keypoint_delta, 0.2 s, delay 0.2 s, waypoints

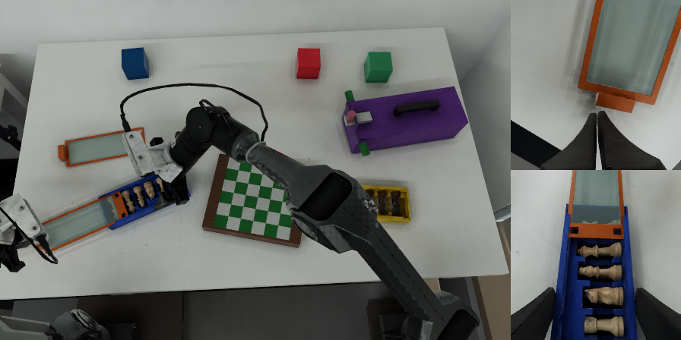R -210 821 283, -59 77 -26, -42 -1 91, 69. L -455 826 179, 13 99 11, 61 2 -80, 0. Camera 853, 0 93 37, 100 0 0

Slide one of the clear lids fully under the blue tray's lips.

R499501499482499539517499465 L533498513502500502502500501
